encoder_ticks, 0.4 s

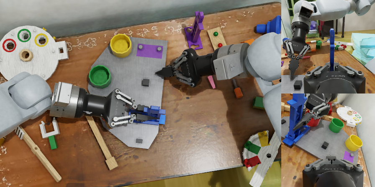R joints -25 62 -13 63 -3 17 -66, 560 -35 20, 7 76 -64, 89 24 38, 0. L joints 165 57 -76 -71 -80 -39 46, 441 -25 61, -11 -95 -29, -99 12 0, 10. Camera 308 -7 864, 23 2 -97, 0 -100 -2
1764,2755,1902,2764,2010,2247,1294,0,3923,2694,1181,1235,1133,1607,2573,10

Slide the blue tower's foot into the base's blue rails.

1762,2754,1895,2758,2004,2245,1290,0,3925,2678,1181,1246,1126,1599,2600,0
